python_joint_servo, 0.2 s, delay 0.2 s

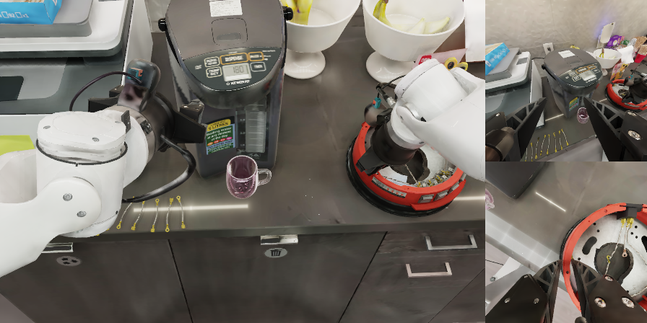R joints 25 -46 -43 -75 95 57 19, 536 -270 70, 18 12 -98, 52 -85 0, 11. L joints -17 -35 -14 -124 -143 35 68, 475 87 361, 82 -25 -52, -32 -95 -5, 62. Camera 17 12 869, 57 -3 -82, -6 -100 0
right.servo_j([0.431, -0.811, -0.744, -1.308, 1.660, 1.002, 0.330])
right.gripper.move(0.011)
left.servo_j([-0.301, -0.611, -0.244, -2.159, -2.496, 0.609, 1.195])
left.gripper.move(0.062)

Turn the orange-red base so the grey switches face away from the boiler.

right.servo_j([0.546, -0.885, -0.971, -1.296, 1.443, 0.839, 0.670])
right.gripper.move(0.000)
left.servo_j([-0.307, -0.642, -0.112, -2.222, -2.558, 0.424, 1.316])
left.gripper.move(0.050)
